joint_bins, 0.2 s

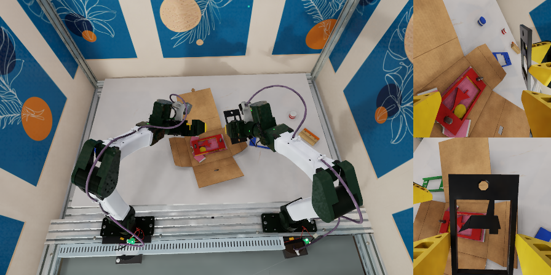R joints 23 80 52 -16 -12 13, 347 -125 150, 57 46 -68, 35 -89 -30, 71. L joints -24 97 58 -2 37 -23, 356 35 134, 30 -80 -52, -44 -60 66, 92. Camera -170 -9 956, 50 1 -86, -2 -100 -2

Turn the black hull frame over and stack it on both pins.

135 128 119 153 130 160 166 135 127 118 156 141 96 255
